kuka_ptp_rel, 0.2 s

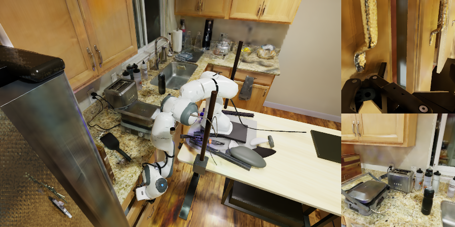R joints 63 80 4 -78 -77 148 46, 296 552 -189, 49 -3 -87, -87 2 -49, 85. Camera -88 961 964, 29 -71 -64, -92 -38 0

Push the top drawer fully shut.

PTP_REL {A1 -0.08, A2 -0.11, A3 0.03, A4 -0.14, A5 0.00, A6 0.09, A7 0.01}
GRIP(85.4)
